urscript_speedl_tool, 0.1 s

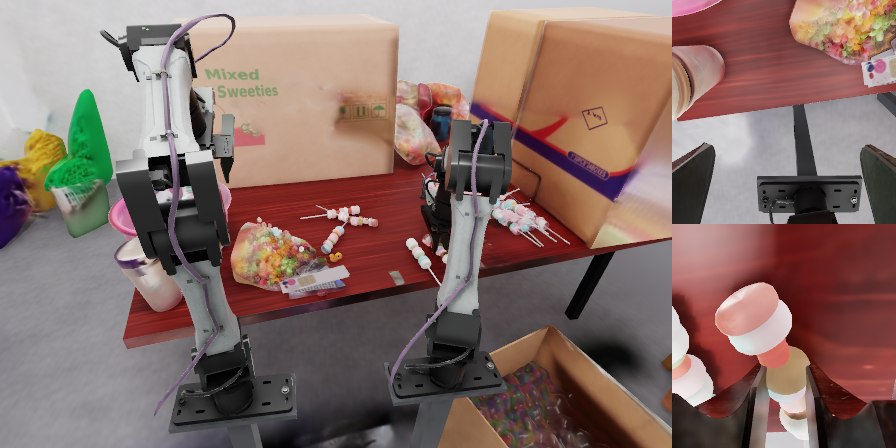R 272 621 772, -4 99 15, 99 2 13, 20. L -252 328 623, -5 89 46, 99 1 10, 87. Camera 637, 0 58 82, 100 0 0

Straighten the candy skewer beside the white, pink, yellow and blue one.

speedl(in_tool([0.000, 0.000, 0.000, -0.04, -0.01, -0.02]), a=5) # right
rq_move(203) # right
speedl(in_tool([0.000, 0.000, 0.000, 0.00, 0.00, 0.00]), a=5) # left
rq_move(0) # left
